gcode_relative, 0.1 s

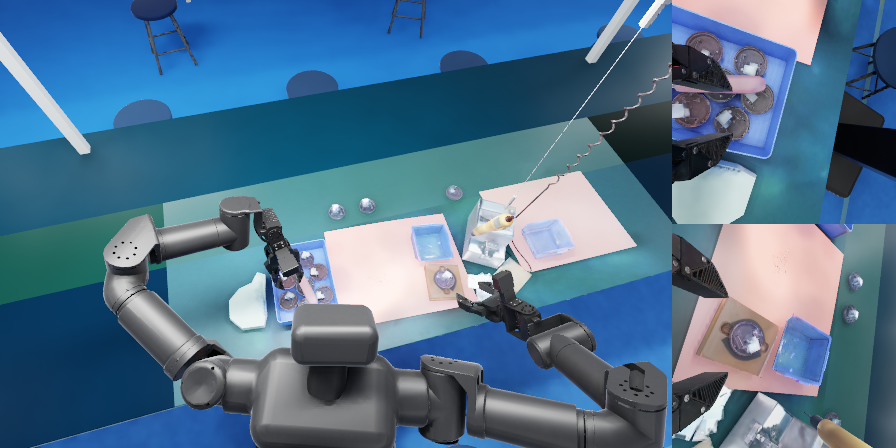R 361 -412 145, 59 36 -72, 52 -85 0, 79. L 330 142 162, -29 -19 -94, -53 85 -1, 48. Camera -90 -11 1272, 50 2 -87, 8 -100 2

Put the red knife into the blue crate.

T1 G91 G1 X0.0 Y0.0 Z0.0 A0.0 B0.0 C0.0 S80.5
T2 G91 G1 X-5.2 Y4.0 Z4.5 A0.0 B0.0 C0.0 S47.5
